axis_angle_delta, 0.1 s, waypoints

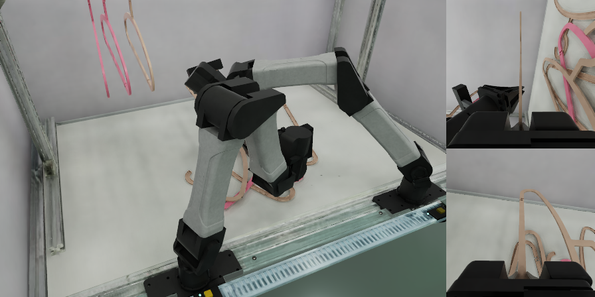R 407 93 119, 86 -11 -51, -3 -99 17, 13. L 261 73 126, 100 2 -3, -3 -10 -99, 3. Camera -414 422 629, 75 -33 -58, -41 -91 0

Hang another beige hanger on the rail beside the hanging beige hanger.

right position: -0.4 0.4 -0.1; rotation: 0.20 -0.18 0.96 1.0; gripper: 3.7
left position: 0.2 -0.5 0.4; rotation: -0.59 -0.26 -0.76 1.4; gripper: 0.0
